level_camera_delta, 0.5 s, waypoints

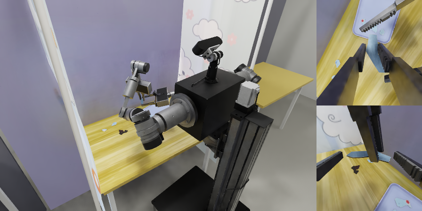R -101 718 1105, -97 26 0, -1 -5 100, 89. L -111 708 1117, 9 94 32, 91 5 -41, 20. Camera 940, 0 56 83, 100 0 0

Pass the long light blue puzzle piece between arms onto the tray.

R500502501500500500474 L497500500500499500495
